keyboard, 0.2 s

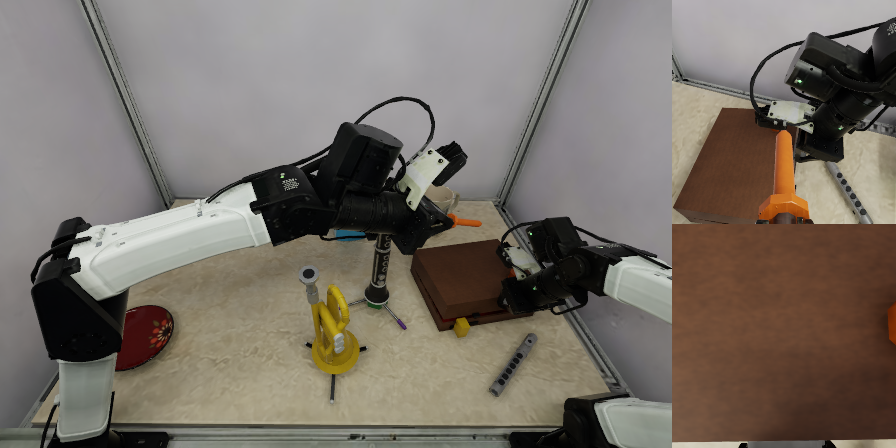R 368 565 422, -8 91 41, 98 0 18, 30. L 160 307 378, 87 38 32, 35 0 -94, 9. Camera 659, 0 64 77, 100 0 0

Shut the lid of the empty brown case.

R> f2 s1 x2 L> x7
